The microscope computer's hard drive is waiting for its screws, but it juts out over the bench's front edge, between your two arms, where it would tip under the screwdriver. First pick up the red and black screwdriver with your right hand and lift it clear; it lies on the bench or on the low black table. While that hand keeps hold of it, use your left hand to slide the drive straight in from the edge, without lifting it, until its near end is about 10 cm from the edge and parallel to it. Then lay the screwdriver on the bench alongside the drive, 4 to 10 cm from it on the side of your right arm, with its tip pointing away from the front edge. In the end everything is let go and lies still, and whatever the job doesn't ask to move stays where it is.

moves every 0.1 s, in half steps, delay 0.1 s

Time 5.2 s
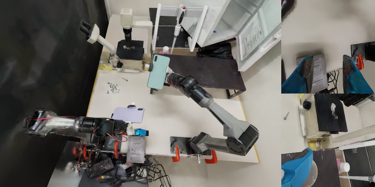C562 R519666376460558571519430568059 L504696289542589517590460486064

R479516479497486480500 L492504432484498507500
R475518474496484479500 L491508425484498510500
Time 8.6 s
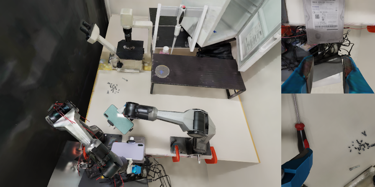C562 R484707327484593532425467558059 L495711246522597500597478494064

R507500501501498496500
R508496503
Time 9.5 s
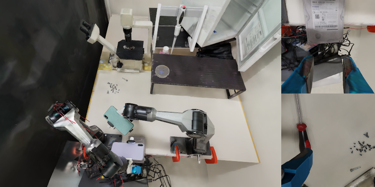C562 R485708327486594532424469557059 L495711246522597500597478494064

hold
hold
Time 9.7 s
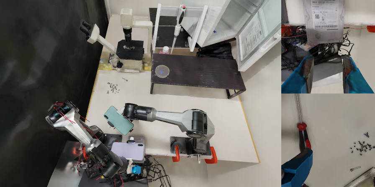C562 R486708327486594533424469557059 L495711246522597500597478494064

hold
R494514506500500497500
R490530510499500493500
R487548515497502489500
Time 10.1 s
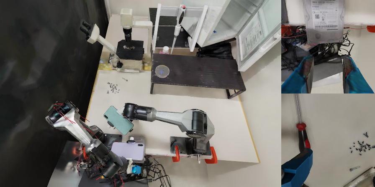C562 R485708327486593533424469557059 L495711246522597500597478494064

R490558518496502487500
R496556518497504489500
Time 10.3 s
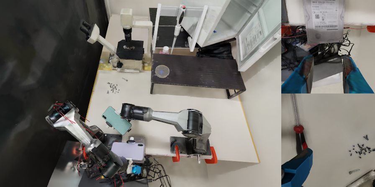C562 R483711328488594532423471556059 L495711246522597500597478494064

R500538514497504494500
R497532511497504494500
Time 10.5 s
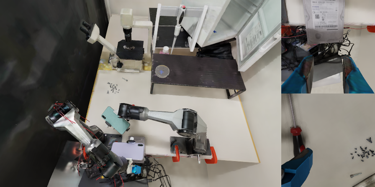C562 R483715329491594532422474557059 L495711246522597500597478494064

R497528511
R498530513
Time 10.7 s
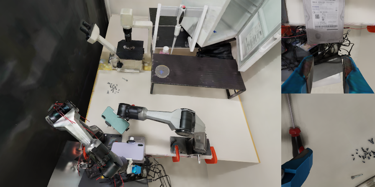C562 R482717330492594532422474557059 L495711246522597500597478494064

R500530511
R501524510
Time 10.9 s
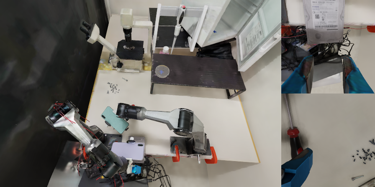C562 R482718330493595532422475558059 L495711246522597500597478494064

R499524510
R496526510
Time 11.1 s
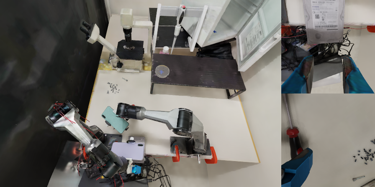C562 R482719331494595531422476558059 L495711246522597500597478494064

R496530510
R499526510
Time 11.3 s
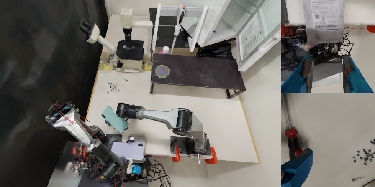C562 R482720331494595531422476558059 L495711246522597500597478494064

R501522507
R503518506
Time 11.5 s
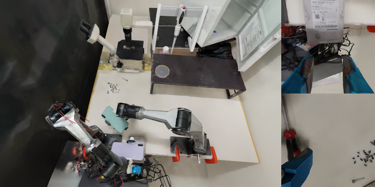C562 R481721332494595531422475558059 L495711246522597500597478494064

R501516504
R503516503
R503516503
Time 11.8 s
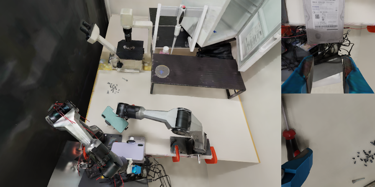C562 R481722332494595531422476558059 L495711246522597500597478494064

R503512503
R503508503
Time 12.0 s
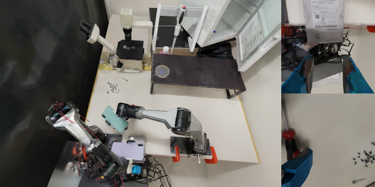C562 R482723332494595531422476558059 L495711246522597500597478494064

hold
hold
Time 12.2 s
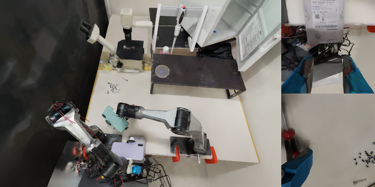C562 R482723332494595531422476558059 L495711246522597500597478494064

hold
hold
R499504499499500499460
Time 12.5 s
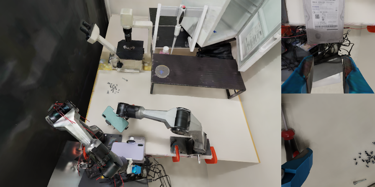C562 R482723332494595531422476558059 L495711246522597500597478494064

R499508499499500499460
R499506499499500499460
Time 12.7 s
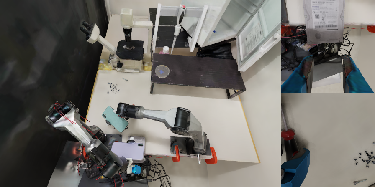C562 R482724332495595531422476558037 L495711246522597500597478494064

R499502499500500500471
R500486494500500500471
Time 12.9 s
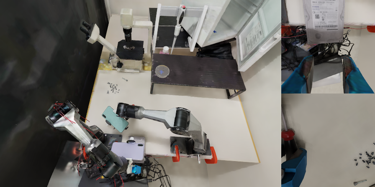C562 R482724333495595531422476558029 L495711246522597500597478494064

R503472492500500500471
R506444480500498506490
R507418470503496511490
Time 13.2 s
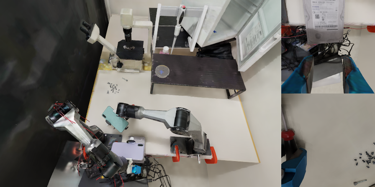C562 R482723332495595531422477559029 L495711246522597500597478494064

R512406463504496516490
R512408458504494516490
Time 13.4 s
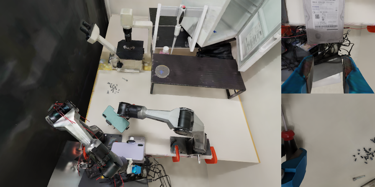C562 R483718331492595532423474558029 L495711246522597500597478494064

R510438470503496511490
R509464483
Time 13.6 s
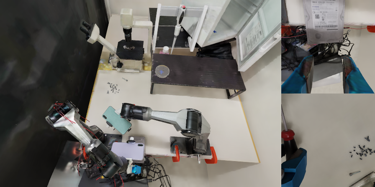C562 R483711328487594532423470556029 L495711246522597500597478494064

R506482492
R503486494
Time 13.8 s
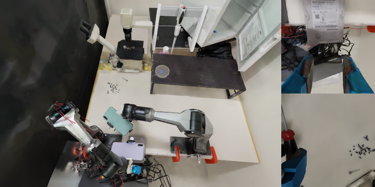C562 R484710327486594532422470555029 L495711246522597500597478494064

R500484497
R499484496
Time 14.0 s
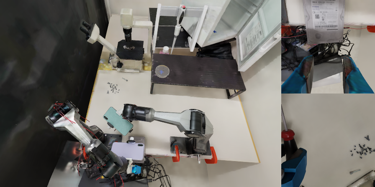C562 R485710327487594532423470556029 L495711246522597500597478494064

R500486497
R500490497
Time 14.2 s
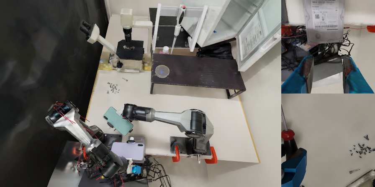C562 R484709326486594532423469556029 L495711246522597500597478494064

R500494500
hold
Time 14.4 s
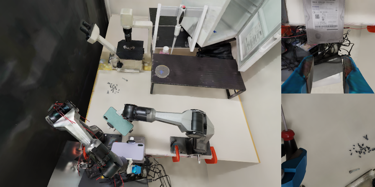C562 R485708326486594532423469556029 L495711246522597500597478494064

hold
hold
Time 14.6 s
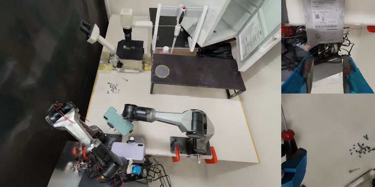C562 R485708326486594533423469556029 L495711246522597500597478494064

hold
R508498506497506500490 L499514499501500510500
R518498510496512501490 L499528499503500520500
R535498516493524504490 L499542496501502530500
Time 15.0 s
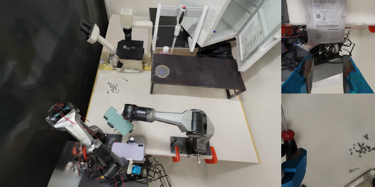C562 R485708326486594533423469556029 L494713245519598501598481495064

R551498523490534507490 L500548497501502533500
R565502523487540507490 L499544499501502527500
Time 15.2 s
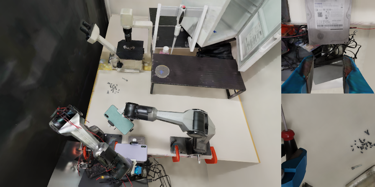C562 R487707328487594532427468561029 L494717245510599501599490495064

R569506519486542506490 L499538499500502520500
R571506515484544507490 L503524503498502513500
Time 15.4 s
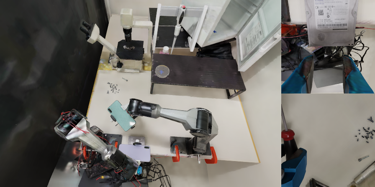C562 R493706330488594531435469570029 L493721245502600502600498495064

R573508512484544507490 L506514506497502506500
R576508509484546507490 L507502513
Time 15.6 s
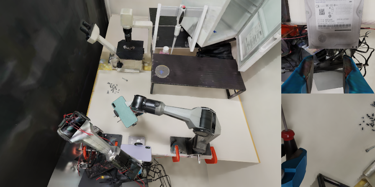C562 R498706332490595530445470578029 L493724246498600502600502495064

R578506508484546507490 L507498521
R576506506486546508490 L503498534
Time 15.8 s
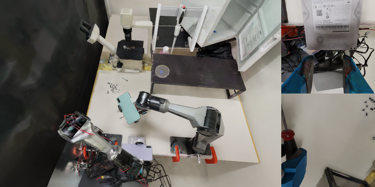C562 R505706333491596528456471585029 L494724246498600501600502495064

R578508505486546508490 L501496538
R578508502486546508490 L501494550
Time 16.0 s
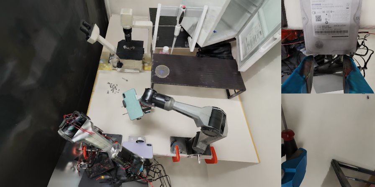C562 R511706334493596526468473591029 L494724249498600501600502495064

R575508499486546508490 L502494557
R572508496487546510490 L502496574
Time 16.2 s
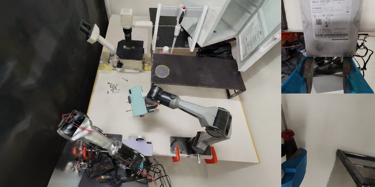C562 R518706334494597524480475595029 L495724250498600498600502495064

R572508493487546510490 L502498588507504501500
R569510491489546508490 L498500595508504500500
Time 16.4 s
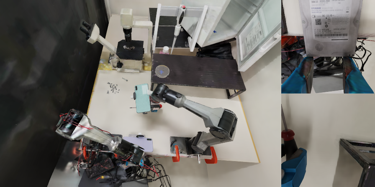C562 R524706335495597522493477597029 L496724253498600496600501497064

R565510489489546508490 L496500596510506501500
R562512486489546508490 L494502602510506501500
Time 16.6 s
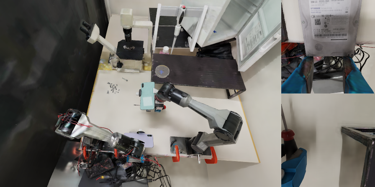C562 R530706334495598521506479598029 L496723258499600495600501497064

R560512483489546508490 L492500600510506501500
R554512481489544508490 L492500600510506501500
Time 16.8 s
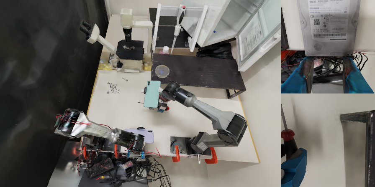C562 R536706334496598520518481597029 L497723263499600495600501497064

R551512478489544511490 L492502603511506503500
R544512473489544511490 L491506607513508504500
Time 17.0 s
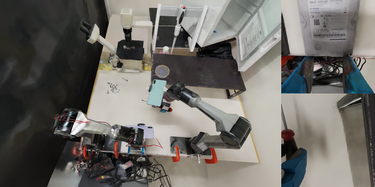C562 R541706333496598518530484594029 L498723267500600493600500498064

R541514471489544511490 L491506607513506504500
R531514469489544511490 L491504596511508503500
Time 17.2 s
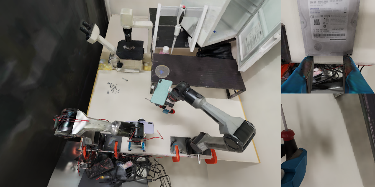C562 R545706331496598517541486590029 L498723273500600494600500498064

R527514468489544511490 L491504590511508503500
R519514468489544511490 L489504583511506503500
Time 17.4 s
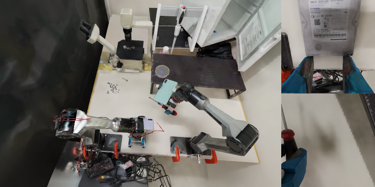C562 R549707328495599516554490583029 L498723279499600494600500497064

R513514465487544513490 L490504572511506503500
R506514463487546513490 L492502561511506503500
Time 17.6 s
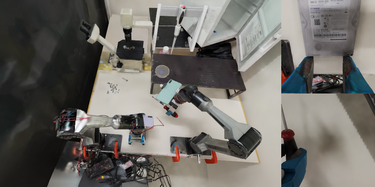C562 R551708327494599515562492578029 L497723281499600494600501497064

R500512460486546514490 L494502554511506503500
R492512460486546514490 L495496541511504500500
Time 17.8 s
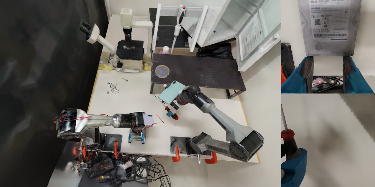C562 R552708324493599513571496570029 L497723283499600494600501497064

R486512460484544515490 L496488532513504499500
R481510457484544515490 L498468533513504490500
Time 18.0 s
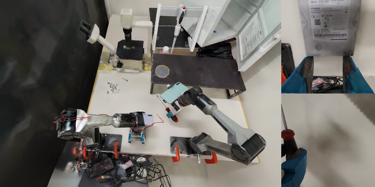C562 R551709321491599512579500562029 L497723283499600494600501496064

R475508457483546517490 L500448534513502485500
R469506460483544517490 L498430547514500475500
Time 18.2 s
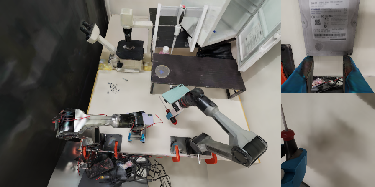C562 R550709318489599510585504552029 L498721284502600496600498496064

R466506460481542515490 L491422557513498470500
R472504469486532511490 L488436551512498475500
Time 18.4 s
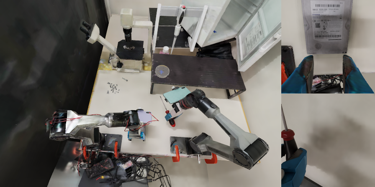C562 R549709316486599508590509542029 L499715287510599499599490497064

R469504469486530511490 L473448552511496480500
R466502469484530513490 L463454559514494483500
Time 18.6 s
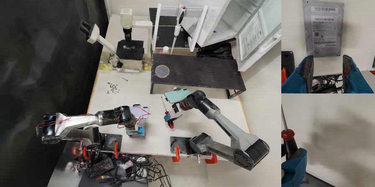C562 R547709314485599506594512533029 L499710292519598502598481498064

R466502469484528513490 L463460556513494485500
R462500467484528513490 L459466561517492486500
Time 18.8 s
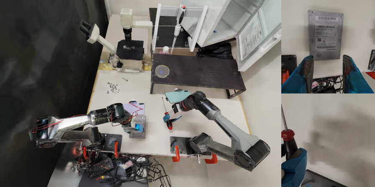C562 R545709312483598505595516526029 L497706296524597506597476500064

R461498466484528513490 L453472566518490487500
R463498469483526511490 L453476560517488489500
